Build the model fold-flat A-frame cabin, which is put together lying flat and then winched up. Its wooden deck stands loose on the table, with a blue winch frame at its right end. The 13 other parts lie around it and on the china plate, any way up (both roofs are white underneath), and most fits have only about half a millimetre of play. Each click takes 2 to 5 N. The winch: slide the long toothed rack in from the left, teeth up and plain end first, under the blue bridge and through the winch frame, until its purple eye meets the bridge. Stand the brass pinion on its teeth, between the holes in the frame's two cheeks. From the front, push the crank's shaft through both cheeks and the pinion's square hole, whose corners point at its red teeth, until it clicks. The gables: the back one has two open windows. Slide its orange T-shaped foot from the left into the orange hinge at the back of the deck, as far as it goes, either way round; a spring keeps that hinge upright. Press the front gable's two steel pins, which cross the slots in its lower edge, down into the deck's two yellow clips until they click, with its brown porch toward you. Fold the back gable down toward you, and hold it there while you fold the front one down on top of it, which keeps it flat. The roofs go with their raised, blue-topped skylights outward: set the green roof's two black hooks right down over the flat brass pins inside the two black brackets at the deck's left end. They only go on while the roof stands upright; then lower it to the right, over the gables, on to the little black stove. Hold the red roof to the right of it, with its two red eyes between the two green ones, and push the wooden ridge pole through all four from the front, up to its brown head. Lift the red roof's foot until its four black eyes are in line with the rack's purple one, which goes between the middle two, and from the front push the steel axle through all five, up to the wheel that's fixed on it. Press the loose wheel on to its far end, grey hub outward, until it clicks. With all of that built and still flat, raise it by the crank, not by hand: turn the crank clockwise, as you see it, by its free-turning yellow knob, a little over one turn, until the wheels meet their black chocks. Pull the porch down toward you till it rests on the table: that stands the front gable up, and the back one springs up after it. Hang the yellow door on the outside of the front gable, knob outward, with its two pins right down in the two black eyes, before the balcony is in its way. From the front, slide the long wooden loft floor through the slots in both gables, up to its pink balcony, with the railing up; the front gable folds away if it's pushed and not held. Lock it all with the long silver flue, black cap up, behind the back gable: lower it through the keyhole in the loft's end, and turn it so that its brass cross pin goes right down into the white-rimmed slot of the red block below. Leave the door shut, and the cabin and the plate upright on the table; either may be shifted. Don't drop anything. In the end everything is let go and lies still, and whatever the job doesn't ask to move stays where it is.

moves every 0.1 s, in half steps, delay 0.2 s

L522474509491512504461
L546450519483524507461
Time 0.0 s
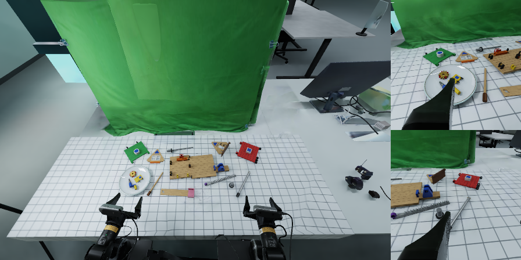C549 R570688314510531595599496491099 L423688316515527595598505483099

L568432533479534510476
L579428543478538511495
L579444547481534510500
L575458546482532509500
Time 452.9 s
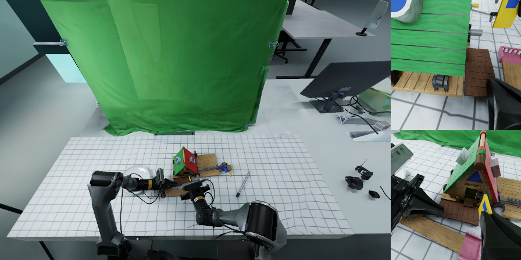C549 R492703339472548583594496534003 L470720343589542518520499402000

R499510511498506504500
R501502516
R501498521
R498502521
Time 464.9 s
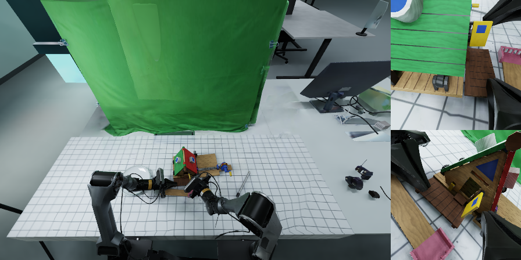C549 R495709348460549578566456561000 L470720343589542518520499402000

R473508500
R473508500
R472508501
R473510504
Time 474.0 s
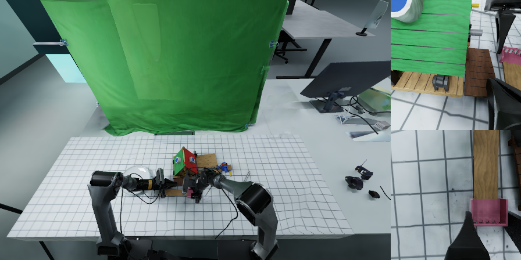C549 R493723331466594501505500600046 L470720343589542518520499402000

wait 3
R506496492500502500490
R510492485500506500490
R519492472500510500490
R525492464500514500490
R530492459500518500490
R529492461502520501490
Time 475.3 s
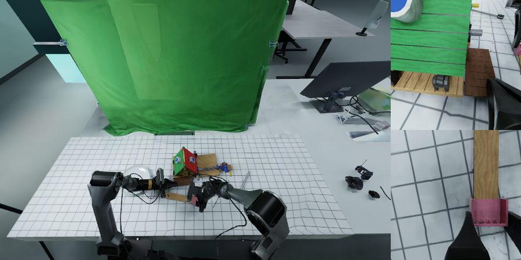C549 R501722321467594505519501598046 L470720343589542518520499402000

R528486467504534502490
R525486468504534502490
R520486470503534504490
R517486471503534504490
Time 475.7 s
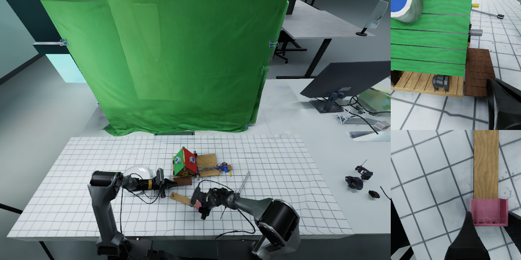C549 R506722313469594510536502593046 L470720343589542518520499402000

R511486474503534504490
R506484476504532502490
R499482479504530502490
R496480482504530502490
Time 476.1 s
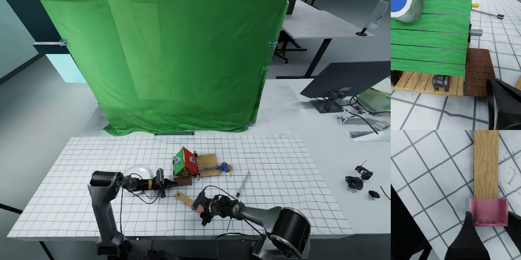C549 R509720307472595516553502585046 L470720343589542518520499402000

R494478481502532501490
R492476480502534501490
R485470486502540501490
R476462490504544502490
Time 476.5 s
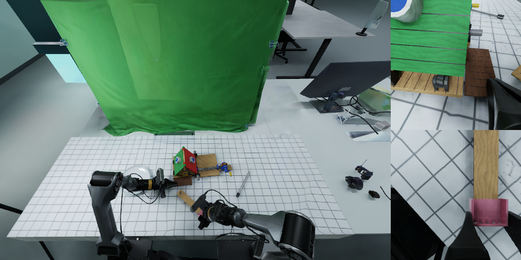C549 R509718303475595521566501575046 L470720343589542518520499402000

R469456495503546504490
R465456498504548502490
R462458503504546502490
R462462508504546500490
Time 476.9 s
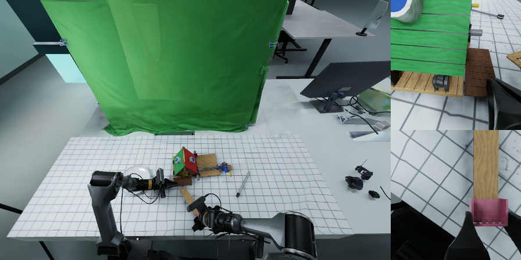C549 R505713300480594527582501557046 L470720343589542518520499402000

R462466512503544499490
R462468517503544499490
R463470524503540499490
R467472526503536499490
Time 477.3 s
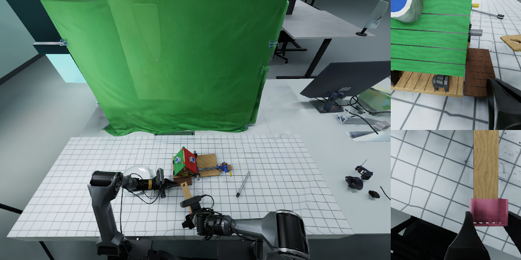C549 R497708300486594531593502536046 L470720343589542518520499402000

R477480522503526499490
R485484521503520499490
R488488523501516498490
R488488523501514498490
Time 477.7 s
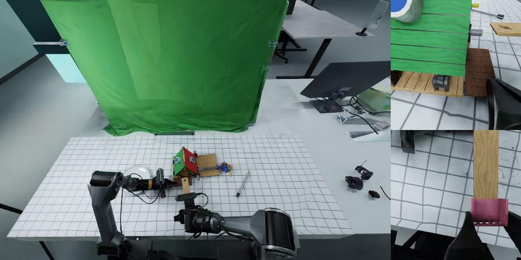C549 R492705303492594533598501520046 L470720343589542518520499402000

R492490520503510499490
R496492521503508499490
R500494522
R500494527
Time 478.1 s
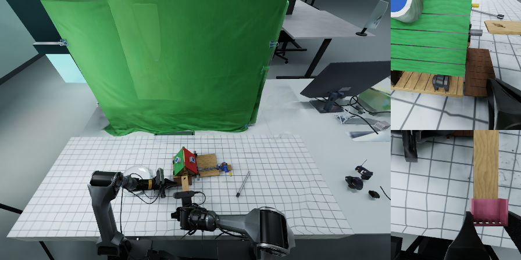C549 R489705304494594533599501515046 L470720343589542518520499402000

R500494527
R498494521
R499492515
R499492511
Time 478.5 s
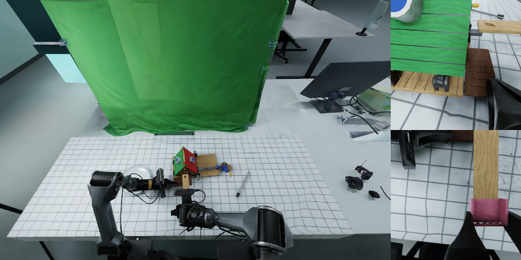C549 R489705307495594534599501513046 L470720343589542518520499402000

R500492509
R500492509
R498492508
R498492508
R502496505
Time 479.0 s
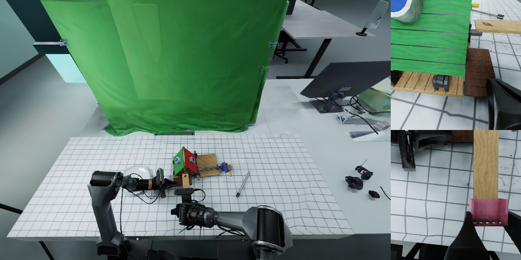C549 R489705308495594534599501512046 L470720343589542518520499402000

R503498504
hold
hold
hold
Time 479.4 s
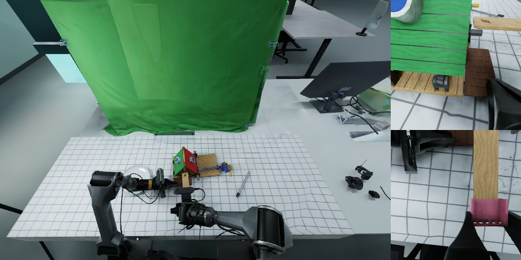C549 R489704308495594534599501512046 L470720343589542518520499402000

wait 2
R501500503
R502500505
R501498507
R498498508
R497498505
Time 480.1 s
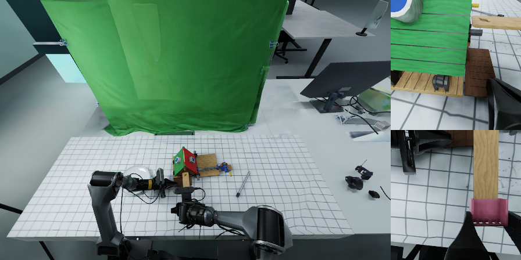C549 R489704309495594534599500512046 L470720343589542518520499402000

hold
hold
hold
hold
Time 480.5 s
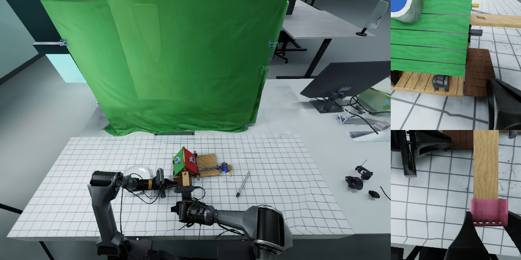C549 R489704310495594535599501512046 L470720343589542518520499402000

R500502500
R502502501
hold
R502502501
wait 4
R500504500
R502504501
R502504501
R502504501
R502504501
R499504502
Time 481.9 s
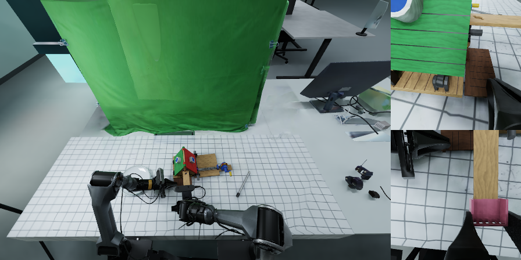C549 R489704311496594535599500512046 L470720343589542518520499402000

R499504502
R498504504
R498502504
R497502505
R499500506
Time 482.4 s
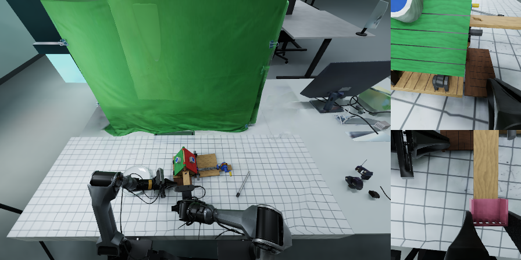C549 R490704311496594534599500512046 L470720343589542518520499402000

R499500506
R499500506
R498500504
hold
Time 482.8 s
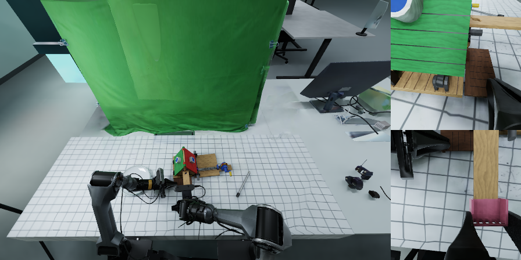C549 R490704311496594535599500513046 L470720343589542518520499402000

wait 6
R500500504
R497500510
R497500514
R498498517498502499490
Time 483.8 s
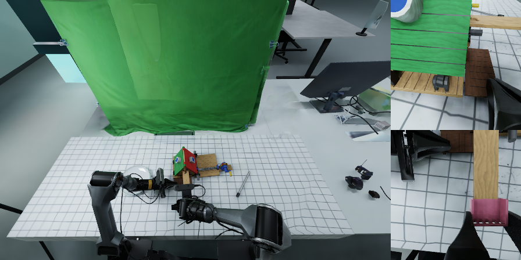C549 R489704312496594535599500512046 L470720343589542518520499402000

R496498525
R494498533
R495500540
R496500543
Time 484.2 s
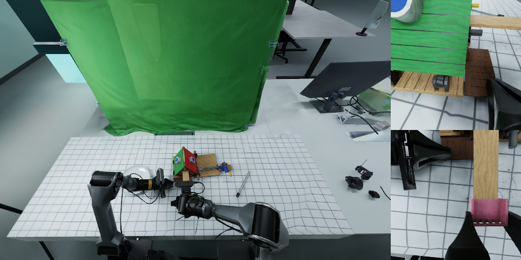C549 R488704316495594534599501511046 L470720343589542518520499402000

R495498545
R495498545
R496498543
R497498541
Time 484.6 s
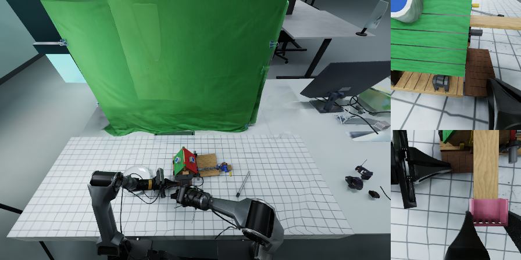C549 R487704324496594534599501510046 L470720343589542518520499402000

R498500526
R499498524
R497498523
R497500523
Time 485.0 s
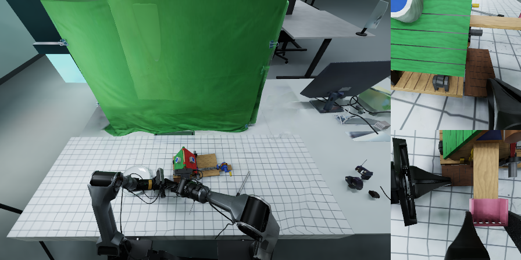C549 R487704331496594534599501510046 L470720343589542518520499402000

R499500515
R499500511
R499498511
R498498512
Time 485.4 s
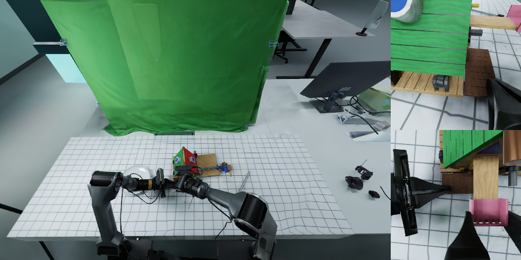C549 R486704335495594534599501510046 L470720343589542518520499402000

R498500512
R498500512
R501500507
hold
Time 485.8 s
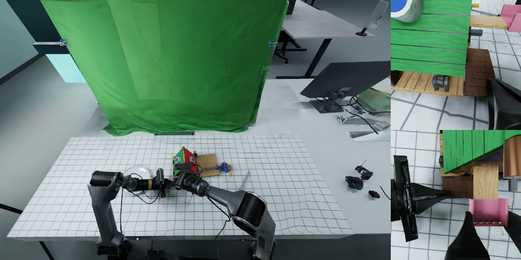C549 R486704337495594534599501510046 L470720343589542518520499402000

hold
hold
hold
R500500500
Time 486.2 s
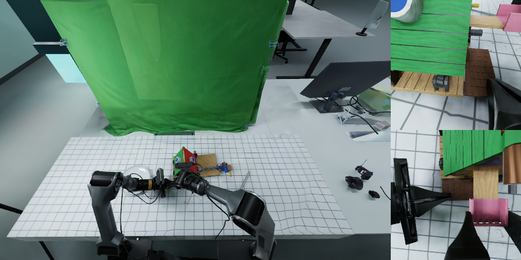C549 R486704338495594534599501510046 L470720343589542518520499402000

R499500502
R498500504
R499500506
R499500506
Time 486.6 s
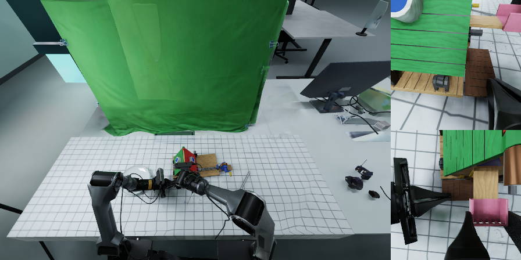C549 R486704338496594534599501511046 L470720343589542518520499402000

R499500506
R499500506
R499500506
R499500506
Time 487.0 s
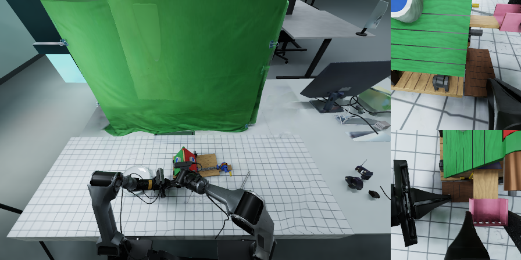C549 R486704339496594534599501511046 L470720343589542518520499402000

R499500506
R500500504
hold
hold
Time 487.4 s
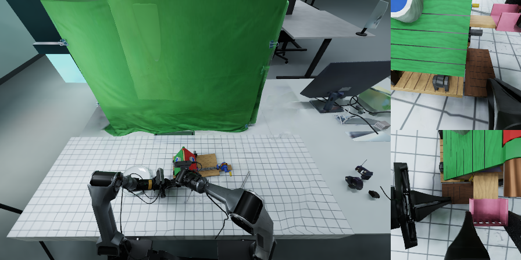C549 R486704340496594533599501511046 L470720343589542518520499402000

hold
R499500511
R499500520
R497500528
R499500529
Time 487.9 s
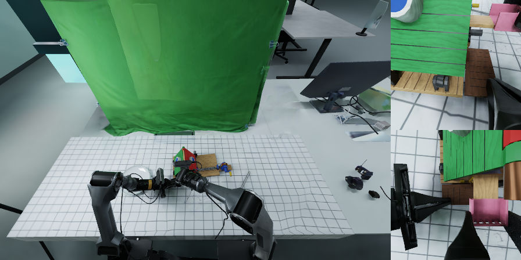C549 R486704341496594533599500511046 L470720343589542518520499402000

R501500521
R501500516
R501500516
R501500516
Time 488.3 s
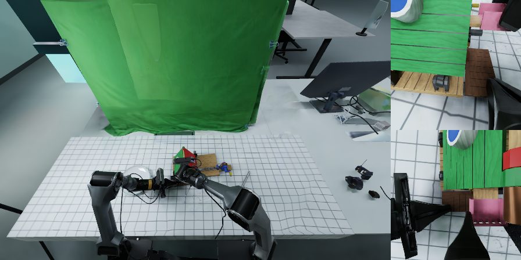C549 R485704345496594533599500511046 L470720343589542518520499402000

R501500516
R502500514
R500500513
R501500512
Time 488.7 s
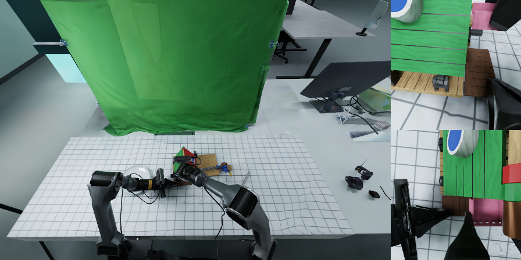C549 R485704347496594533599500511046 L470720343589542518520499402000

R503502508
R503502504
hold
hold
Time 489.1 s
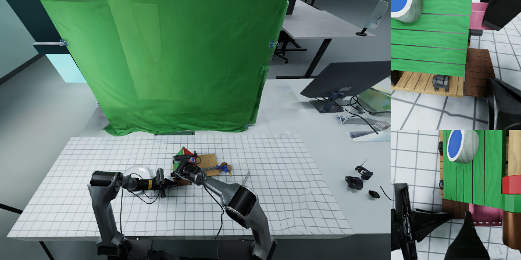C549 R485704349496594533599500512046 L470720343589542518520499402000

hold
R502502501501500498514
R502500501501500498508
R502500501500500500505
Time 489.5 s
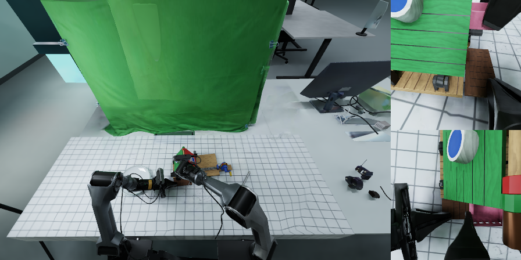C549 R485704349496594533599500512046 L470720343589542518520499402000

hold
R498494499
R498494499
R498496499
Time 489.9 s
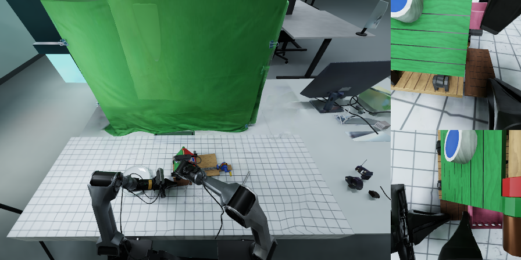C549 R485705349497595533599500511053 L470720343589542518520499402000

R498496499
R498496499
R498496499
R498496499
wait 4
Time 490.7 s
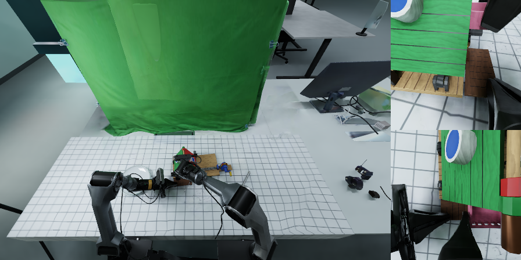C549 R485704349496594533599500511053 L470720343589542518520499402000

R499482493
R499462484
R501446480
R500440478
R499458484
R498480490
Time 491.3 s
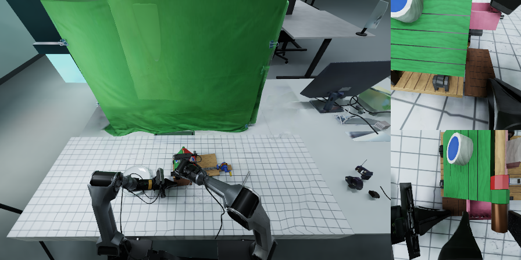C549 R485698348496594534599500511053 L470720343589542518520499402000

R498494495
R497496496
R497498496
R496498498
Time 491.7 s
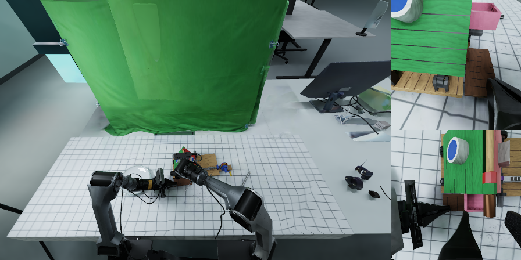C549 R486695346497594533599500511053 L470720343589542518520499402000

R496496498
hold
hold
hold
hold
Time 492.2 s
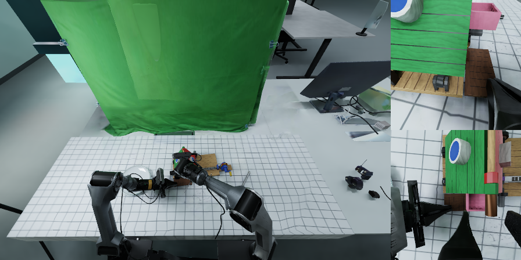C549 R485694346496594533599501511053 L470720343589542518520499402000

R518506500503486490507 L498476499
R536512500506474480507 L497452501
R550518499508466472500 L494440511504496502500
R556520500508462468500 L495428522509492500500
R551518502508462471500 L488436550519486503500
R546516501508462472500 L479446570526480507500
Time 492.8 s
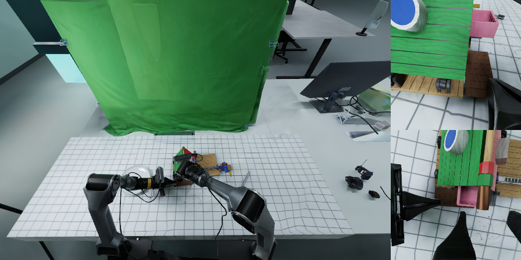C549 R491696345501594534596490524060 L469716344587545519522500402000

R535512502506470480500 L481456567524482506500
R535510502504472479500 L477456571526478507500
R536510500504470479500 L474454577528478508500
R535510502505474482500 L475454570526480507500
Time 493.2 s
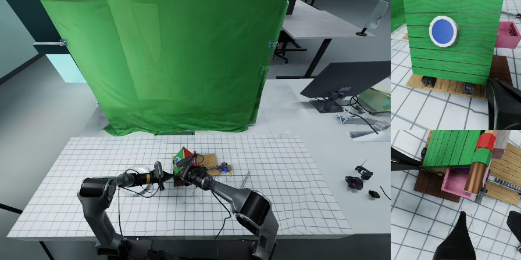C549 R497698344508593536588476542060 L466712353582548532531510405000

R536512500503474481500 L470450572527478509500
R538512501504472479500 L466448575527476509500
R535512502503474481500 L469450569525478508500
R538512501501472480500 L464448569525476508500
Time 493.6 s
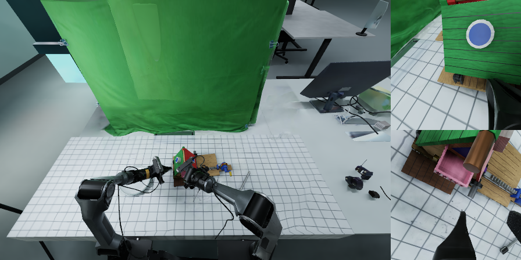C549 R503699343512592538577467555060 L461709364573550546541523412000

R538512500502472479500 L457446570524474510500
R536510500501474480500 L461448563522478509500
R536510500501474480500 L455448565521476511500
R537510499501470480500 L448446566520474513500
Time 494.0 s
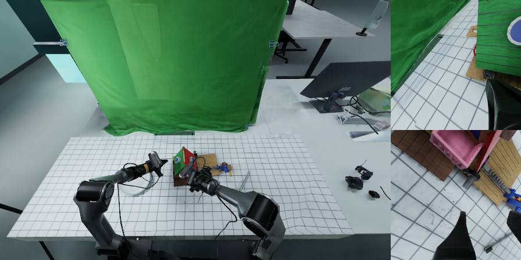C549 R508701342516590540564460566060 L454707374561551560550535420000

R534510500500474482500 L454448559520476510500
R537512499499472479500 L447450558519474512500
R538512497500470478500 L441452557518472514500
R535512498498474481500 L447454551514476512500
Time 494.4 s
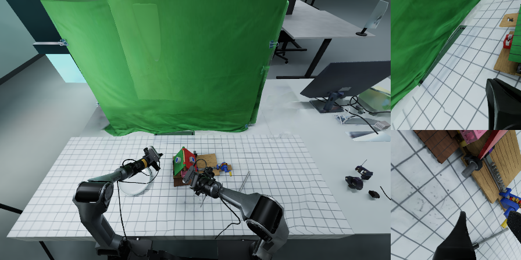C549 R513702340519589541548455575060 L446704383547552571556545430000

R535512498498472481500 L439460548509474514500
R538512497498470479500 L433464547506470514500
R533510497498474481500 L444468539507476513500
R536510496498472479500 L440478534500474513500
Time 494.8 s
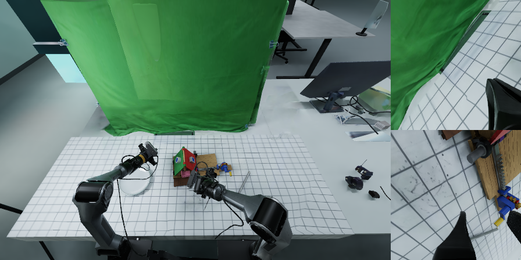C549 R519703339523587543531452582060 L436702391530554579561552441000

R540512492497468476500 L433488530492470516500
R546516490494462472500 L430506522483470516500
R548516489495460470500 L435518512475474514500
R547516488492460471500 L455530499467480508500
